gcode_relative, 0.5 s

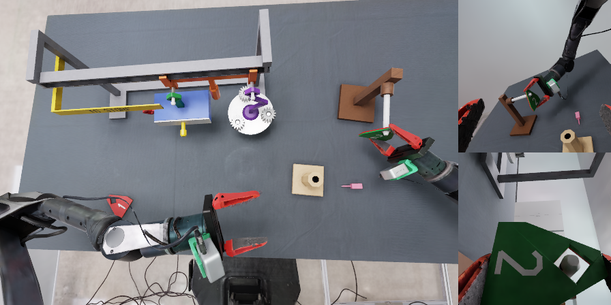R 430 -371 153, 67 74 -3, 5 -1 100, 80. L 244 -26 329, 16 -99 0, -85 -13 -50, 94. Camera 304 -8 717, 15 7 -99, -2 -100 -7

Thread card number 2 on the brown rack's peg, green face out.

T1 G91 G1 X45.8 Y-8.2 Z-3.5 A0.0 B0.0 C-0.1 S63.8
T2 G91 G1 X0.0 Y0.0 Z0.0 A0.0 B0.0 C0.0 S94.7
